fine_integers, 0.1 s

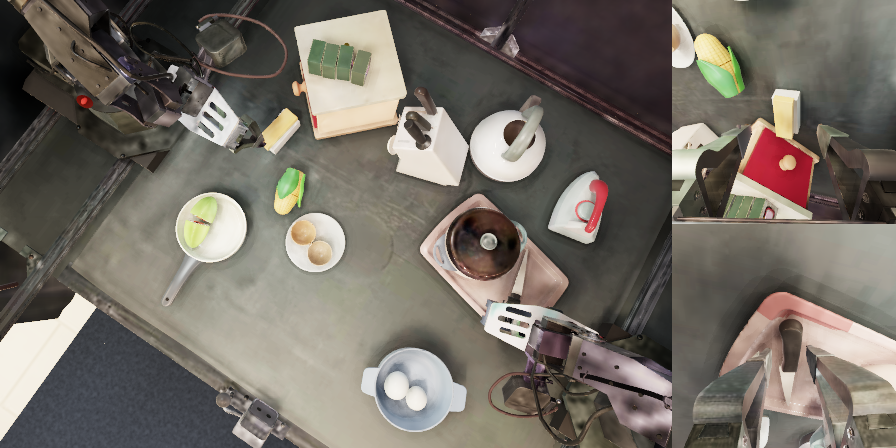R 35 -253 21, 20 6 -98, -28 96 0, 27. L 41 264 91, 35 -32 -88, 18 94 -27, 62. Camera -101 1 726, 14 9 -99, 53 -84 0
3495,-25274,2070,-4130,29023,421,2730,4150,26405,9109,1827,27188,-4305,6240

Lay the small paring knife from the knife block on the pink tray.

2989,-24548,4855,-4173,28959,1104,3592,4138,26388,9113,1836,27190,-4314,6240
